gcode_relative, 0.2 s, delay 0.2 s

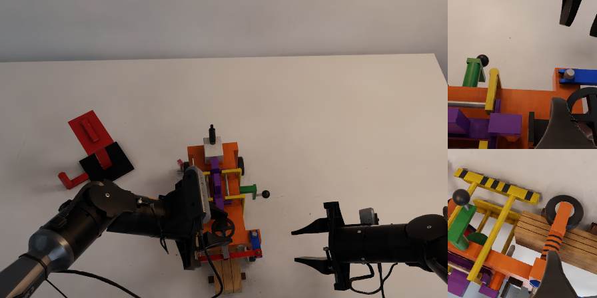R 255 -121 104, 23 71 -67, -93 -6 -37, 40. L 269 22 166, 10 -77 -64, -99 -13 -1, 39. Camera 15 26 813, 54 -2 -84, -3 -100 0

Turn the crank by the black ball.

T2 G91 G1 X-13.5 Y-1.7 Z0.0 A0.1 B-0.1 C-2.6 S0.0
